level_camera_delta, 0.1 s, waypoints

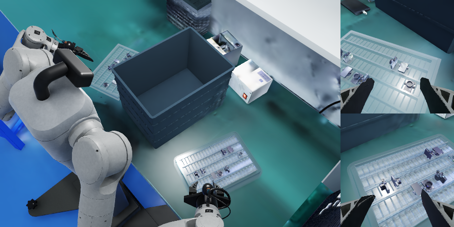R 130 1001 310, 7 63 77, 100 -4 -6, 60. L -372 1010 877, 79 61 0, -3 4 -100, 59. Camera 1135, 0 86 52, 100 0 0

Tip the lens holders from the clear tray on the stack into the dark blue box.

R484519498494478502483 L497527486499521507484
